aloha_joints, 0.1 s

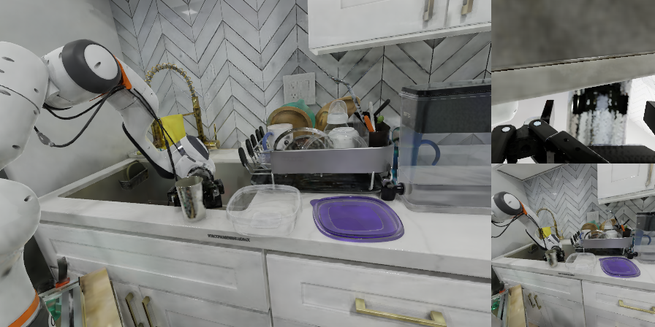R joints 48 43 -18 -102 -30 58 153, 371 51 287, -51 -86 7, 86 -51 1, 89. Camera 184 -480 557, 53 78 -33, 80 -59 -11
[0.830, 0.747, -0.311, -1.772, -0.519, 1.019, 2.665, 1.00]

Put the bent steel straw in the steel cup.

[0.867, 0.587, -0.270, -1.811, -0.643, 1.008, 2.566, 1.00]
